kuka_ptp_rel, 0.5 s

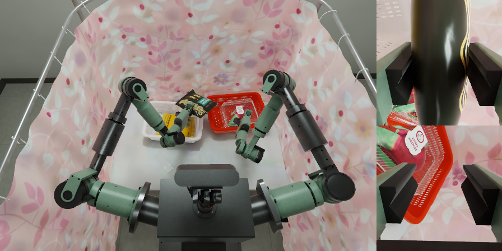R joints 11 93 -38 -121 -127 -102 -93, 493 -251 233, 81 -26 -52, 44 -31 84, 40. L joints -29 97 -148 115 -34 -78 -52, 554 40 219, 83 -36 -42, 39 -16 91, 39. Camera -183 29 1303, 50 2 -87, 0 -100 -3

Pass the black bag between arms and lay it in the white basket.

R: PTP_REL {A1 -0.07, A2 0.06, A3 -0.13, A4 -0.03, A5 -0.42, A6 0.05, A7 0.19}
R: GRIP(41.5)
L: PTP_REL {A1 -2.18, A2 1.20, A3 -6.12, A4 -8.27, A5 -35.74, A6 -5.33, A7 9.92}
L: GRIP(33.0)
